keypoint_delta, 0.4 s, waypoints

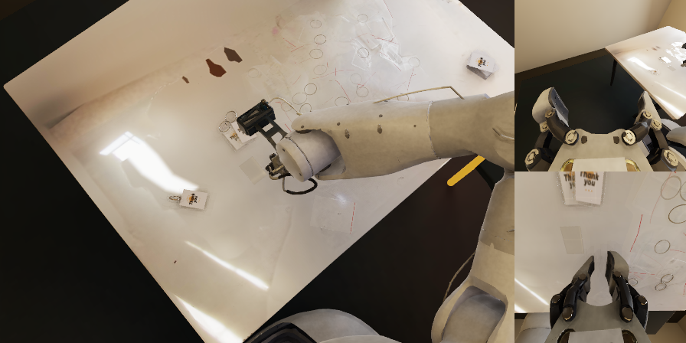R 49 1026 348, -17 96 24, 80 0 60, 19. L -450 743 -122, -23 26 94, 97 0 23, 126. Camera 1061, 0 95 30, 100 0 0

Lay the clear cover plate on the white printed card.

R477489492484500488515500512
